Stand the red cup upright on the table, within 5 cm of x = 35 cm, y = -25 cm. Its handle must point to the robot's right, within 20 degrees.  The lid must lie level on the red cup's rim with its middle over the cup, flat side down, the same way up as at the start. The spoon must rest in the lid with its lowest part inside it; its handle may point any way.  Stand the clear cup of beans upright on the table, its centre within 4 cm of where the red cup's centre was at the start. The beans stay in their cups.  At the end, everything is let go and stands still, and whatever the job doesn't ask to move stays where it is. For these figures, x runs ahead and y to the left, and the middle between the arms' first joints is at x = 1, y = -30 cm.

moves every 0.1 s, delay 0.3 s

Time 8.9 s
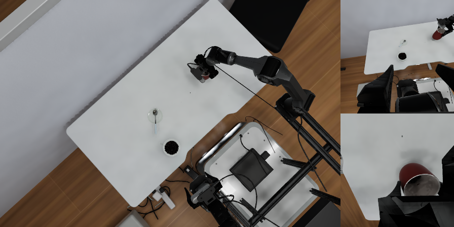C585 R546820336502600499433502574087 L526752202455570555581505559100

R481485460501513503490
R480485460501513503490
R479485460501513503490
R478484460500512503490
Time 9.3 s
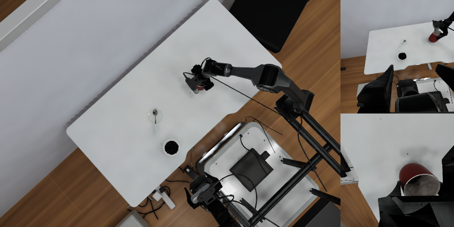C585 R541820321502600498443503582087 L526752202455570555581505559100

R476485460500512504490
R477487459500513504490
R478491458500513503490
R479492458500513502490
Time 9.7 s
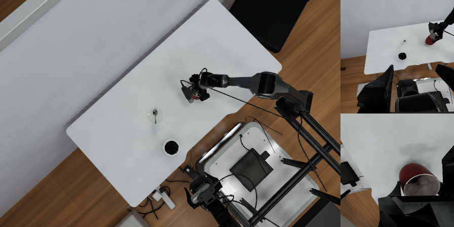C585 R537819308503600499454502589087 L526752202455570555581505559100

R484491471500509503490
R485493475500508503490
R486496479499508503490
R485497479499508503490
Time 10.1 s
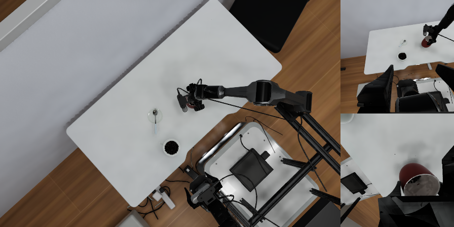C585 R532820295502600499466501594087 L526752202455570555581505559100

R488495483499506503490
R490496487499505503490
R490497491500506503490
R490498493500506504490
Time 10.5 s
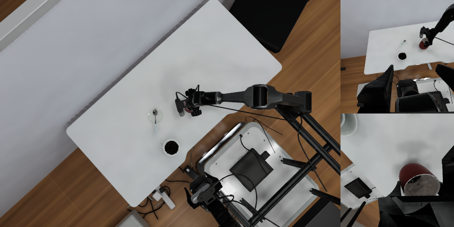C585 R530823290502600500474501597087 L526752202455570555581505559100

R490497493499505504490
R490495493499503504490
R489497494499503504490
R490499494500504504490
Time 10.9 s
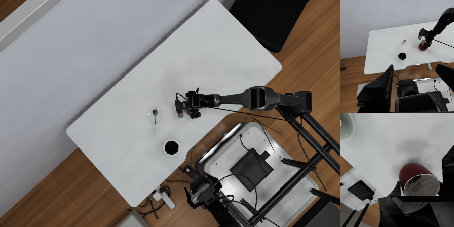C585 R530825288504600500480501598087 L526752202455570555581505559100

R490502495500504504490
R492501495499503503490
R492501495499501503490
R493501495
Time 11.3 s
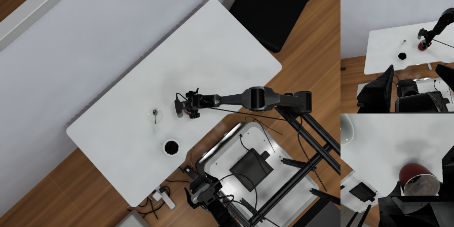C585 R529826288503600500484501599087 L526752202455570555581505559100

R494501495
R494501495
R494501495
R495501495
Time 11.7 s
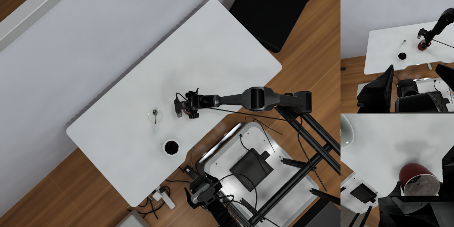C585 R528826287502600500485501599087 L526752202455570555581505559100

R497500496
R497500497
R497500498
R498500498
R498500498
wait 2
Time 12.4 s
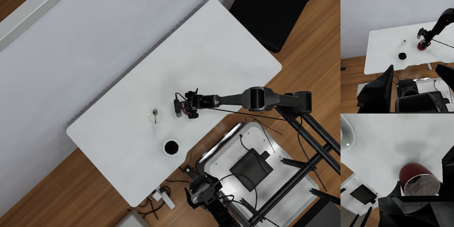C585 R528826287501600500485501599087 L526752202455570555581505559100

R499500499500500500514
R499500499500500500513
R500500499500500500511
R502498501
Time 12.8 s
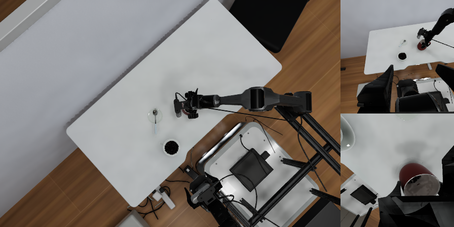C585 R527826287500600499486501599088 L526752202455570555581505559100

R502497502
R502497503
R503490503
R503483502501500501500
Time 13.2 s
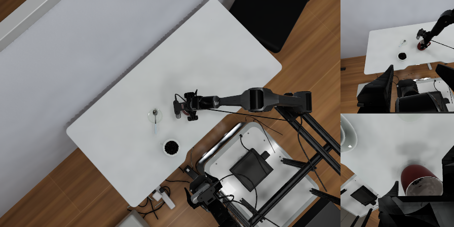C585 R527827286499600499485501599099 L526752202455570555581505559100

R502471501500500504500
R502462501500500505500
R500461495500499508500
R498462490500498511500
R496471478499497513500
R494479469498496515500
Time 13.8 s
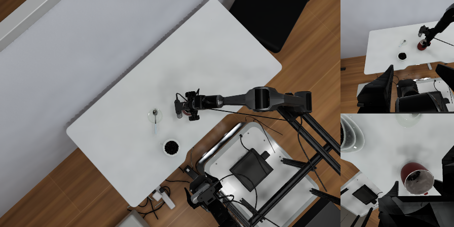C585 R527818285496600499485501599099 L526752202455570555581505559100

R492487461497495516500
R491491458496495516500
R491492458495496517500
R491492458495496518500
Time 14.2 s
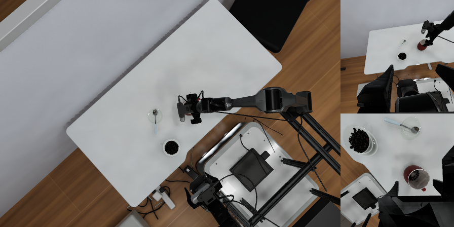C585 R526809279482598497481499598099 L526752202455570555581505559100

R490491459495496519500
R490491459494496520500
R490490458493496520500
R490489458493495520500
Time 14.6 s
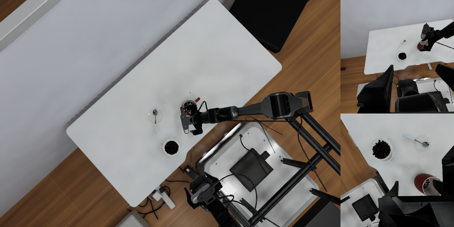C585 R524807264465593491475500597099 L526752202455570555581505559100

R489490459493495520500
R489490463493495519500
R491493473494497515500
R492502481495498512500
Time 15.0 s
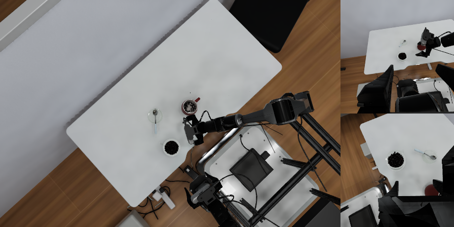C585 R521806250448583483469500595099 L526752202455570555581505559100

R493509486496498509500
R493511488497498508500
R494510489498497507500
R496507492498498506500
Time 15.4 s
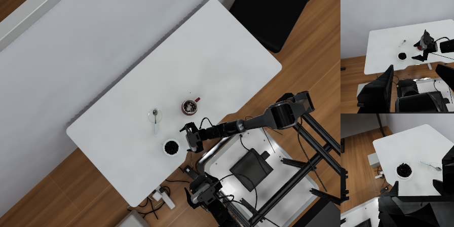C585 R518803241435572476466501594099 L526752202455570555581505559100

R496505495498499505500
R496505496499499505500
R496507497499499505500
R496508497499499505500
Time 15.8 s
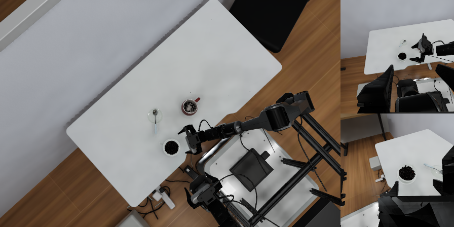C585 R516806238431566473464501593099 L526752202455570555581505559100

R495508497499499505500
R497505497499499503500
R497501498
R497498498
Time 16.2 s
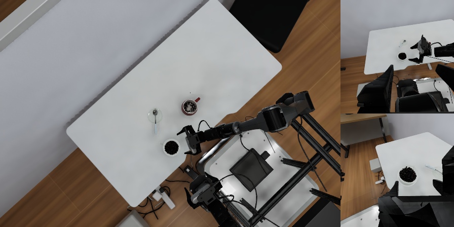C585 R515809237428563471464501593099 L526752202455570555581505559100

R497497498
R498498498
R498498498
R498498499
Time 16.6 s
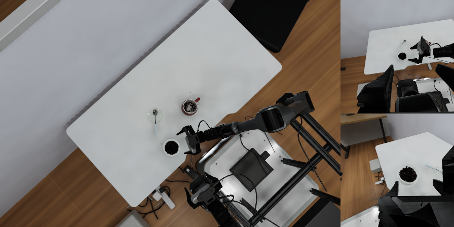C585 R514810237427562471464501593099 L526752202455570555581505559100

hold
hold
hold
hold
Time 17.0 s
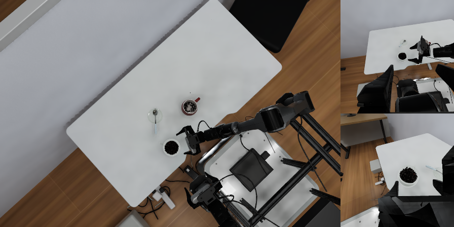C585 R514810236427562470463501593099 L526752202455570555581505559100

hold
R496506497
R492511494
R485517491
R482519489
R484518491501500500500
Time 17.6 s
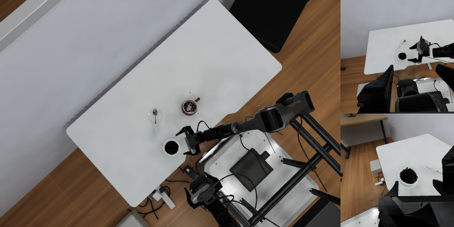C585 R513810236427561470463501593099 L526752202455570555581505559100

R488517493
R490515494
R491513495
R493511496
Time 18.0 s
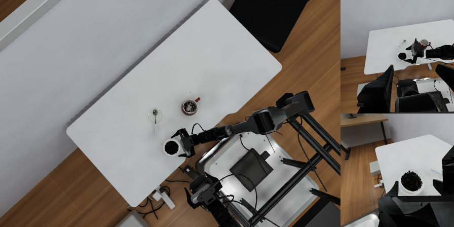C585 R506815233425559470463501593099 L526752202455570555581505559100

R496509497
R497509497
R497509497
R496509497
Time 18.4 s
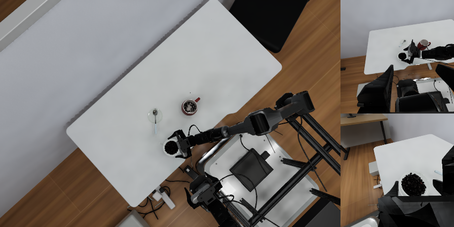C585 R503818231425559470463500593099 L526752202455570555581505559100

R497508497
R499506498
R502505499
R503504499
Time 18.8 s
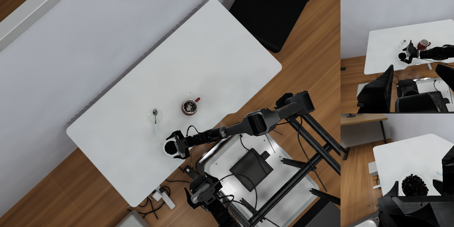C585 R500820230425559470463500593099 L526752202455570555581505559100

R503504499
R503504500
R502503500
R501502500
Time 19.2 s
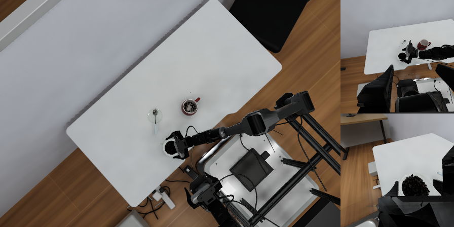C585 R500821230425559470463500593099 L526752202455570555581505559100

hold
hold
hold
R500500500500500500460
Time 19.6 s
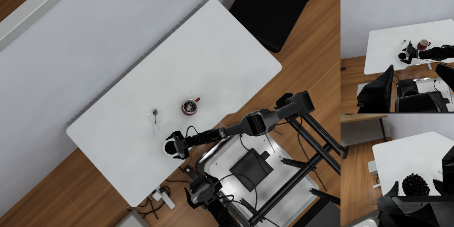C585 R501822230426561470463500593099 L526752202455570555581505559100

R500500500500500500460
R500500500500500500460
R500500500500500500460
R500500500500500500460
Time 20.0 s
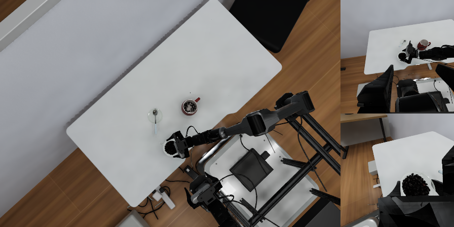C585 R501822230426561470463500593088 L526752202455570555581505559100

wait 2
R501493500 L498503504498501498500
R502487501 L495506507496502496500
R504477506 L491511514493504493500
R505466511499501501490 L488514520491505492500
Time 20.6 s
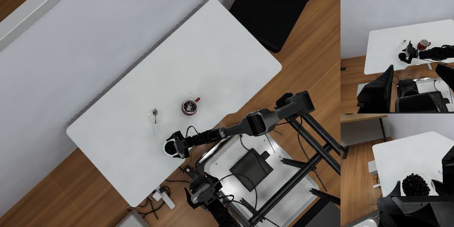C585 R501822230426561470463500593088 L526752202455570555581505559100

R505459520499503502490 L486517523490506492500
R503454527499505504490 L485518525489507492500
R504455533499506504490 L485518526490507492500
R505458535498506504490 L485517527491506492500
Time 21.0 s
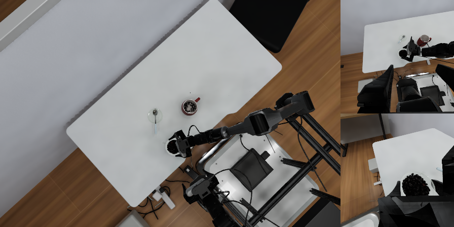C585 R504819232429564471463500593088 L524756205463579550583504556100

R506462537498506504490 L486517527492506493500
R507463537498507505490 L486517527492506494500
R507463537499506506490 L485516527493506495500
R507463536499506506490 L484514528494505496500
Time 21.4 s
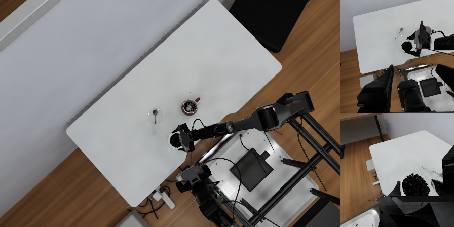C585 R508810242428565476468500595088 L519763213475588541587502550100

R507465538499507506490 L483514528494505497500
R507466539498507506490 L484514529495505497500
R508469539499508507490 L483515528495505498500
R508471540499508506490 L483515528495506498500
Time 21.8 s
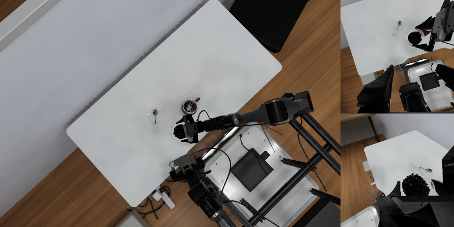C585 R513804254427566481475501597088 L514769220484593532590500545100

R509474540499508506490 L483515528495506499500
R509475541499508506490 L484515528495506499500
R509477542499509506490 L484515528496505499500
R509479541499509506490 L483515528496505499500
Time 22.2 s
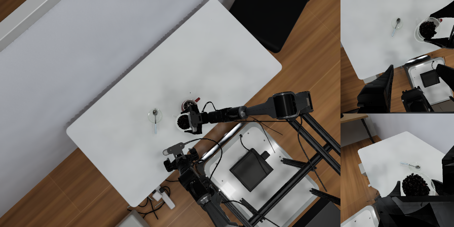C585 R517799266426566487483500599088 L509776228490596525592499540100

R510481541500509506490 L483516527496506499500
R510482542500509506490 L484516527496506500500
R510484542500509506490 L484516527496506500500
R510486543500509506490 L484516527497506500500
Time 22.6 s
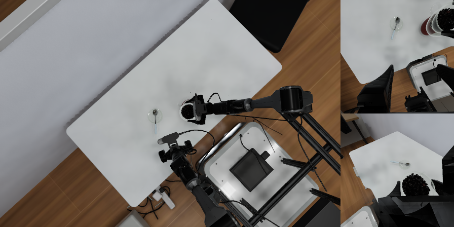C585 R522797279425566494493500600088 L504781236494598519593499535100

R510488542500509507490 L484517527497506500500
R510489542500509506490 L484517528497506500500
R510491541500509506490 L484517528497505500500
R510492540500509506490 L484516527498506500500
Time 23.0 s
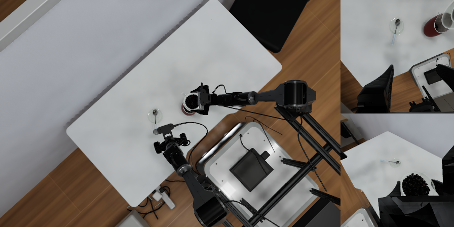C585 R528797293425566502503500600088 L499787243496599514595499530100

R510495540501509506490 L485516526498506500500
R510498540501509506490 L486517525497506500500
R511503539501509505490 L486517525497505500500
R512507539501509504490 L487518524497506500500
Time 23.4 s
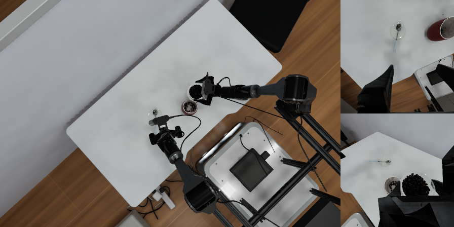C585 R533799306425565510514500599088 L493793252498599511597500526100

R512509538501509504490 L488518523497506500500
R511510538501509504490 L488518523497506500500
R511511537501509504490 L488518523497506500500
R511512537501509504490 L488518524497506500500
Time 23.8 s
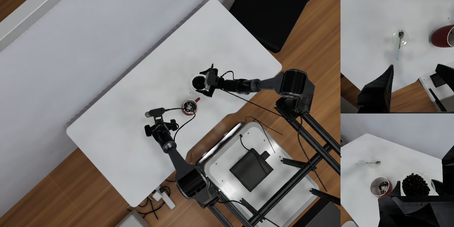C585 R537802319426565519525500597088 L488799261497600509598501521100

R511514536501508504490 L488518523497506500500
R510515536502508505490 L489519522498506500500
R507515532502507505490 L490519520498505500500
R502512527502505506490 L492518517498505500500
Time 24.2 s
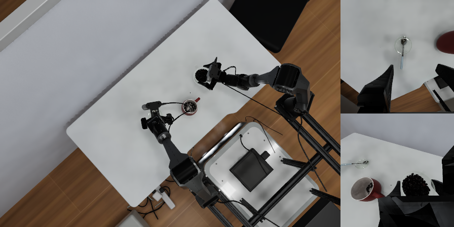C585 R542810330429565526534500594088 L482805269497600507599501516100

R499507521502504506490 L495515514497504500500
R496503515502502506490 L497515510497504500500
R495500511503501505490 L499515507497504499500
R494498508503501505490 L500514504497504499500
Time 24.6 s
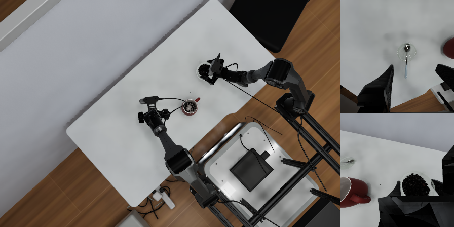C585 R547819339431566531542500591088 L478811275497600506599502512100

R494497507502500505490 L501512503497503499500
R496498506502500504490 L501509503497502499500
R497500506501500503490 L501509502497502499500
R499502504 L502509501497503499500
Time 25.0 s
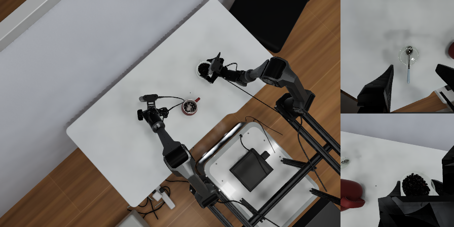C585 R546822342431564533543500590088 L477816277498600504600502509100

R500504503 L503509501497503499500
R501505502 L503508501498502499500
R501505501 L503505501
R502504501 L503502501
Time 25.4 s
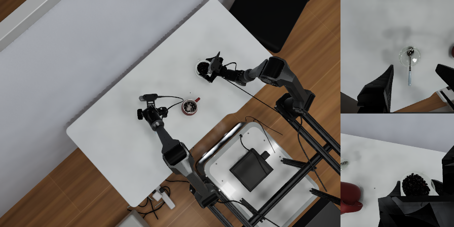C585 R545822343429562534543500590088 L476819278498600502600502508100

R503505500 L502501501
R503505500 L502501501
R503504500 L502501501
R503504500 L502501500
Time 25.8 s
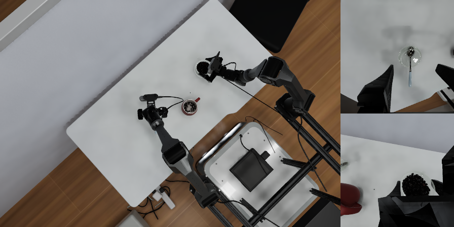C585 R545822343429561535544500590088 L476820278499600501600501508100

R503504500
R503504500
R503504500
R503504499
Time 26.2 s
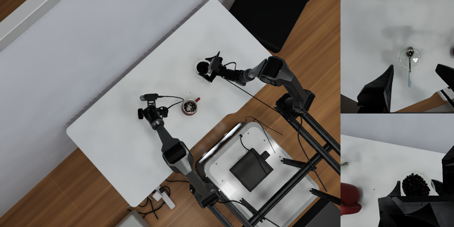C585 R545822343428560534543500590088 L477820278499600501600501507100

R503504499499501499514 L501504498
R503504499499501499512 L503508497499501500500
R507499497499501499510 L504517496
R508487496 L505525494
